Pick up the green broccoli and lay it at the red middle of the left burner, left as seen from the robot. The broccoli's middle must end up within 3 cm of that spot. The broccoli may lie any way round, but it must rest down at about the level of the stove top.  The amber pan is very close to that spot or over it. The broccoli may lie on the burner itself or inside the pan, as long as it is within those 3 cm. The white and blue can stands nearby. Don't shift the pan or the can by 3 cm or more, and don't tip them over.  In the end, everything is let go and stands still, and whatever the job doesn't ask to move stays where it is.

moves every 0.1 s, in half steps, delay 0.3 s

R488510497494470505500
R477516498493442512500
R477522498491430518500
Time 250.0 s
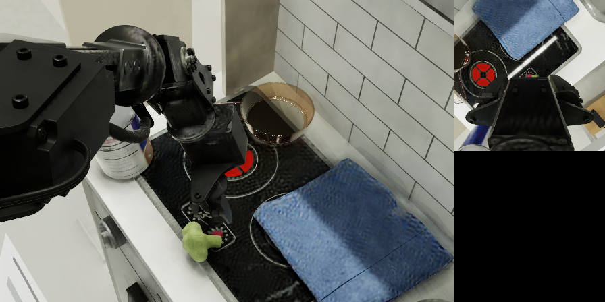C551 R497618335527596504511493599056

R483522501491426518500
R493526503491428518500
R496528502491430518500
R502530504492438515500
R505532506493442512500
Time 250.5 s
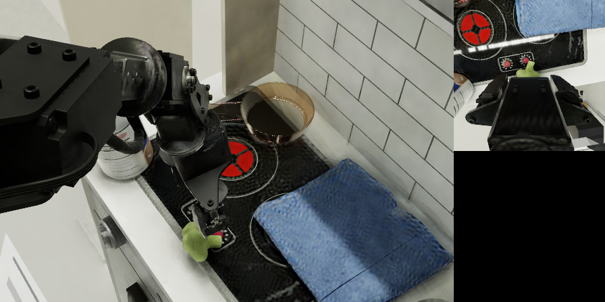C551 R490624333510599502446504584056

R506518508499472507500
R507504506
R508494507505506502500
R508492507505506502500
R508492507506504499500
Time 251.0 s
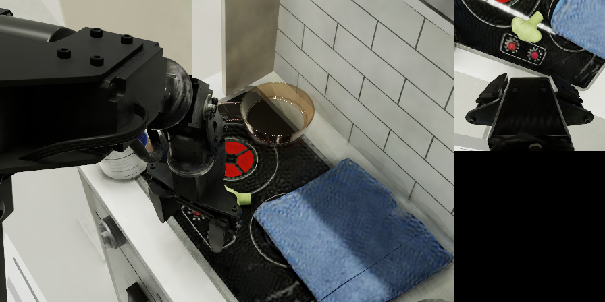C551 R489631333501600496416503554056

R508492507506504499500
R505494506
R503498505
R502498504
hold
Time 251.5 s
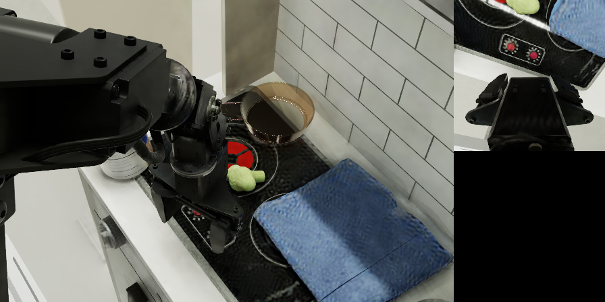C551 R490631332500600497417502556056

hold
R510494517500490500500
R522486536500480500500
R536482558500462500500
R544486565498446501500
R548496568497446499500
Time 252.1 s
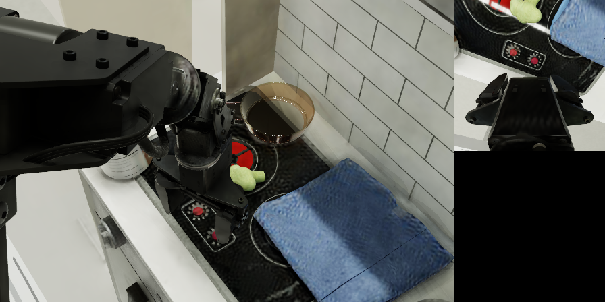C551 R492628338501600501413500550056

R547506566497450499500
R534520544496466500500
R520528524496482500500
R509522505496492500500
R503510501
